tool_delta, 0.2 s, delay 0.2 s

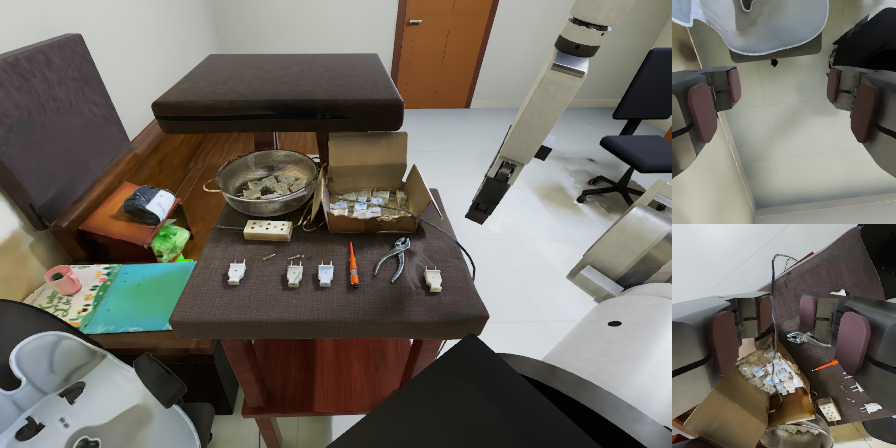R 271 368 481, -9 99 13, -55 7 -83, 41. L -616 540 56, 4 100 -4, 99 -5 -10, 102. Base. Head -35 40. Camera 515, 0 65 76, 100 0 0

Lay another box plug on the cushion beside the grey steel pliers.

R500500500500500500495 L500500500 B500500500
